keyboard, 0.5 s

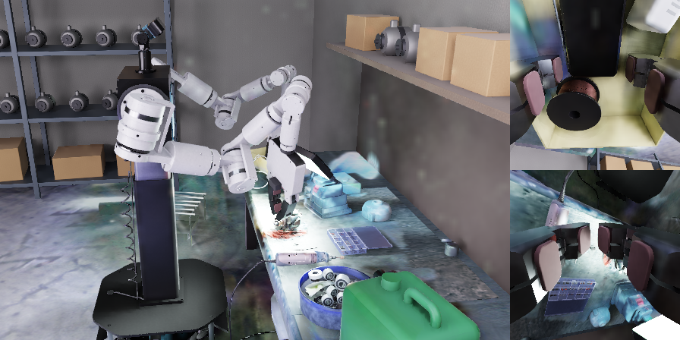R 82 740 1579, -6 93 35, -46 -34 82, 23. L 118 804 2290, -7 99 13, -89 0 -45, 102. Camera 914, 0 34 94, 100 0 0

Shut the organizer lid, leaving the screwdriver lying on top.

L> d1 r83 x1
